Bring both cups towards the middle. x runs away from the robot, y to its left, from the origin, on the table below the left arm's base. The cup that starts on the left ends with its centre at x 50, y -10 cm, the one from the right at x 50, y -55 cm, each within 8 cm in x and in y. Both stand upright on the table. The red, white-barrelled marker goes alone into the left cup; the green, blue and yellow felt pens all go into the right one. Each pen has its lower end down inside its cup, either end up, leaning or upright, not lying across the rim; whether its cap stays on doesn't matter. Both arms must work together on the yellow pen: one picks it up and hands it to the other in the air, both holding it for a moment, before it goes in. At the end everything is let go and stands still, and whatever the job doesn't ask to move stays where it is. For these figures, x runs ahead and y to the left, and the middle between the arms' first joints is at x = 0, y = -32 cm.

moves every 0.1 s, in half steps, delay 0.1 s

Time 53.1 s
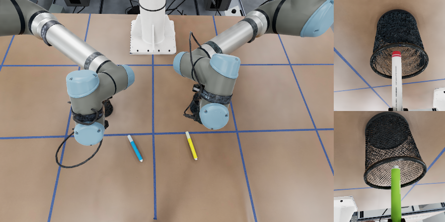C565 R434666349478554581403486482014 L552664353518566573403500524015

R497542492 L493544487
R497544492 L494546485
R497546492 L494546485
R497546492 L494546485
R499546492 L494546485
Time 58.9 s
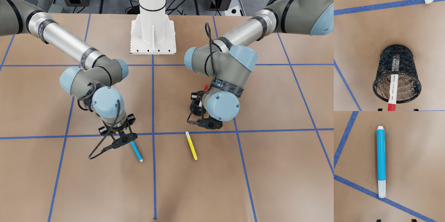C565 R461687308494600506412497452045 L549667343510582557401505510043

R558502470478496482500
R538502484487496489500
R521504492493498493500
R512504499
R506504501
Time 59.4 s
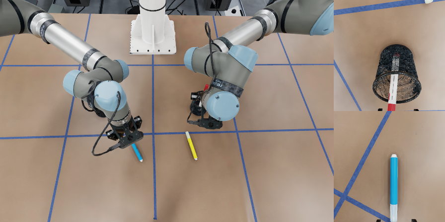C565 R469686303503600494413500450045 L549667343510582557401505510043

R504504502
R502506504
R502506504
R502506504
R502506504
R500504504
R500504504
R500502504
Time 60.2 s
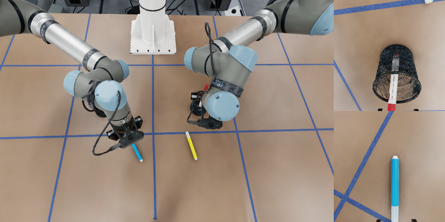C565 R469687303504600494413500450045 L549667343510582557401505510043

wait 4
L500502498498500498500
L499512488492500495500
L499526472485498492500
L497544453475496489500
L493560435465492488500
L489574418455488487500
L480580403447482488500
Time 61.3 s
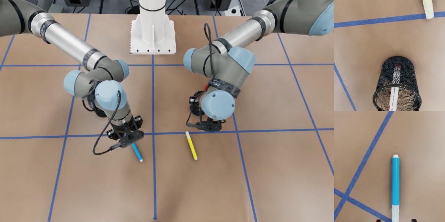C565 R469687303504600494413500450045 L548672336513587547401511508043

L469582392441478492500
L460578385436472495500
L452570384436468501500
L446560389435466507500
L443548397440464514500
